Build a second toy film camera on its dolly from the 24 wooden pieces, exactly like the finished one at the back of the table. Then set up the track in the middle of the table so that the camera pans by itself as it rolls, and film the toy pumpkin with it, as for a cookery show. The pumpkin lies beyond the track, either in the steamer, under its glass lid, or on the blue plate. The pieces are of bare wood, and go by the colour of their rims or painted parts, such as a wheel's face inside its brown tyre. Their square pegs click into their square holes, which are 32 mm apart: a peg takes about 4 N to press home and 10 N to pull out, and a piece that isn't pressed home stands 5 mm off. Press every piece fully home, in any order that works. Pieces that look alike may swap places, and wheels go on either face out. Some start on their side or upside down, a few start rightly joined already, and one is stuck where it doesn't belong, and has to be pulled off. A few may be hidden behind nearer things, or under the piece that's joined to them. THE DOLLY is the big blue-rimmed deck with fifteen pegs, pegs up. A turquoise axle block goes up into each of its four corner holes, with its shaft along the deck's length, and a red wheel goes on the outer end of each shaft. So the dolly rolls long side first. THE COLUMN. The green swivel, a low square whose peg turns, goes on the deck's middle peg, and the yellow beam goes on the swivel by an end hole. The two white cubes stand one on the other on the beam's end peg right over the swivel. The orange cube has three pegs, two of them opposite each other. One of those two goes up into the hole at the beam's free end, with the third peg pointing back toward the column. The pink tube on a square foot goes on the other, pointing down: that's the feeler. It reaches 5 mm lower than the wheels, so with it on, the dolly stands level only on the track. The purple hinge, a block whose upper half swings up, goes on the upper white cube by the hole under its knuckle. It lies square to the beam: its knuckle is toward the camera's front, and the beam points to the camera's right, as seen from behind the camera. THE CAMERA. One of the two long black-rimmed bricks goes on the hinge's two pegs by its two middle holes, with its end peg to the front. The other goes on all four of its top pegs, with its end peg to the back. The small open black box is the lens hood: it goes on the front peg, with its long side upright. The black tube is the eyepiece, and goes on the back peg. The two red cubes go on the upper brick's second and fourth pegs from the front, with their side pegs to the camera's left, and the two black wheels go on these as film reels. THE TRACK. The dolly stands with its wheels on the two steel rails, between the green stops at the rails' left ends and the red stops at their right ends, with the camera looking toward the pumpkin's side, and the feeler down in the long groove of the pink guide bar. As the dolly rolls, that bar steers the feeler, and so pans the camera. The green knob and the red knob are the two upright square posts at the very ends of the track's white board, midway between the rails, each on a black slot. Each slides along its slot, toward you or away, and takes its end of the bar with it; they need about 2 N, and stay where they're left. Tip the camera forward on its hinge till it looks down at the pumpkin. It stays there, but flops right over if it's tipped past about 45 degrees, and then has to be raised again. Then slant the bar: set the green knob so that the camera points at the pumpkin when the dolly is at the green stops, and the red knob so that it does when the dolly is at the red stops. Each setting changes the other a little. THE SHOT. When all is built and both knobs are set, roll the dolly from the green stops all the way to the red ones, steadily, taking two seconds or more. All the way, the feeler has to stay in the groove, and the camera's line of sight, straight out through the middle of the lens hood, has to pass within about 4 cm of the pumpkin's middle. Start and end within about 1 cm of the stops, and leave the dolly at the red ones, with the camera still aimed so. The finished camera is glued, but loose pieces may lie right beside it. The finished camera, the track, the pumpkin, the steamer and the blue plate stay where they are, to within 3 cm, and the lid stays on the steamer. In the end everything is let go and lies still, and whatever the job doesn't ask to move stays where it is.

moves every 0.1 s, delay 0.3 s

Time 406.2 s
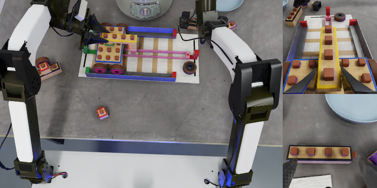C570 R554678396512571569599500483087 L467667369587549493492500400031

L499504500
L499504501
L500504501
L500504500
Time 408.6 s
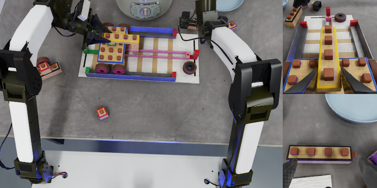C570 R554678396512571569599500483087 L469667369586550493492500400031

L500504500
L500504500
L500504501
L500504500
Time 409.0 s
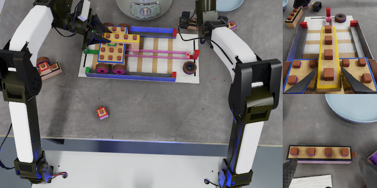C570 R554678396512571569599500483087 L469667369587549493492500400031

L499504499
L498504499
L497504499
L497504499
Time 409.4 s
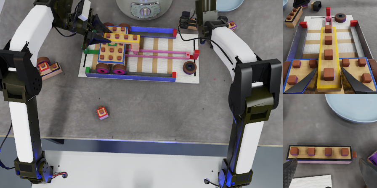C570 R554678396512571569599500483087 L470667369586550493492500400031

L498504500
L498504500
L498504500
L497504500
L497504500
L498504500
L498504500
L498504500
L498504500
L498504500
L498504500
L497504500
L497504500
L498504500
L498504500
L498504500
L498504500
L498504500
L497504500
L498504500
L498504500
L498504500
L498504500
L498504500
L498502499500501502490
L499500499500501504490
L499499499500500504490
L501497499500500504490
L502498499
L502498499
L504498499
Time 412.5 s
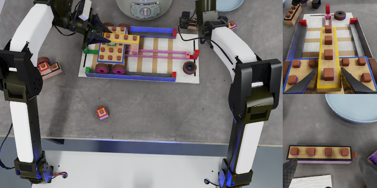C570 R554678396512571569599500483087 L469667369584553493491500400031

L506498500
L506498499
L505498499
L503498499
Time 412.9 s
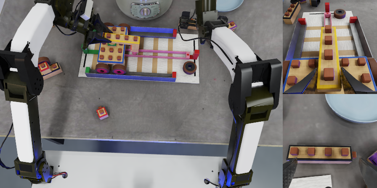C570 R554678396512571569599500483087 L470667369583555492491500400031

L502497500
L501498500500500498490
L501499499500500497490
L501500500500500496490
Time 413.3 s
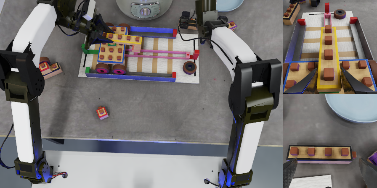C570 R554678396512571569599500483087 L472667369583555492491500400031

L500501500500500496490
L501499500500500497490
L501498499500500497490
L501498499
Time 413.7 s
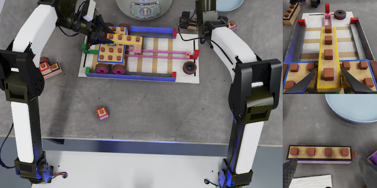C570 R554678396512571569599500483087 L472668369584554492491500400031

L501499499
L500500500
L500501500
hold
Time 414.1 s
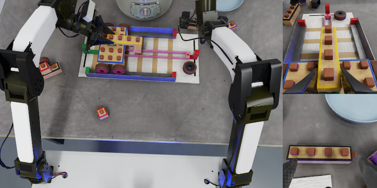C570 R554678396512571569599500483087 L472668369585552492491500400031

hold
L499500499
hold
hold
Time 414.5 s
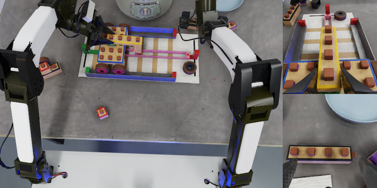C570 R554678396512571569599500483087 L472669369585552493491500400031

L500500498
L500500499
L501500500
L500500501
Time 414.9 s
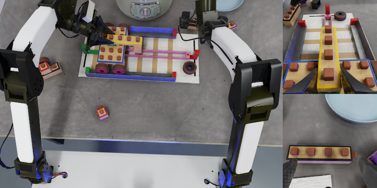C570 R554678396512571569599500483087 L472669369585552493491501400031

hold
L499500500
L499501499
L500501499
